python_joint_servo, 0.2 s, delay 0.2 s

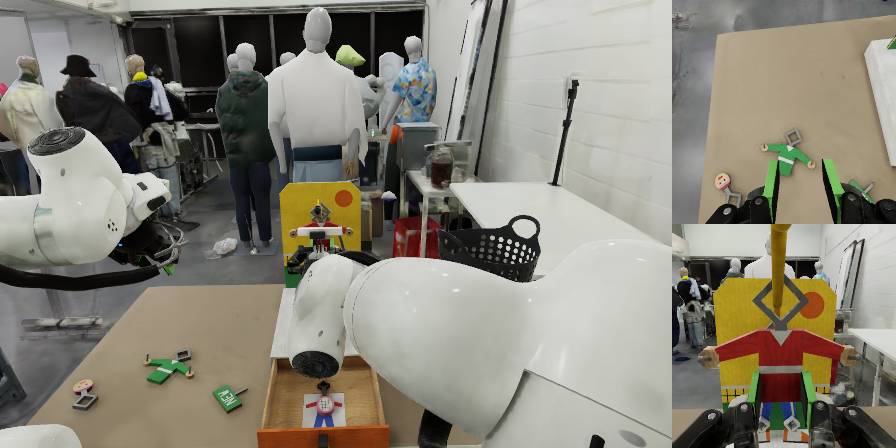R joints -48 -49 91 -124 -96 147 154, 519 31 264, 99 3 14, 3 -100 0, 38. L joints 14 -54 -23 -157 -23 139 8, 414 346 268, 59 3 -81, 2 -100 -2, 37. Camera -309 -14 611, 94 1 -34, 1 -100 -2
right.servo_j([-0.845, -0.863, 1.595, -2.161, -1.679, 2.564, 2.692])
right.gripper.move(0.038)
left.servo_j([0.243, -0.949, -0.397, -2.740, -0.397, 2.430, 0.148])
left.gripper.move(0.037)

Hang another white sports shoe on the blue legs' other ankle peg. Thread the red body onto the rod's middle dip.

right.servo_j([-0.868, -0.876, 1.619, -2.151, -1.684, 2.562, 2.717])
right.gripper.move(0.000)
